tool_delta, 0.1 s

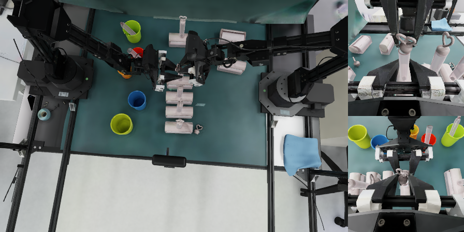R 32 718 322, -72 69 7, 8 -1 100, 20. L 30 774 326, 98 19 -5, -5 0 -100, 18. Camera 901, 1 98 20, 100 -1 0

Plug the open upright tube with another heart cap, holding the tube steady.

R494502503500498500480 L500500500500500500482
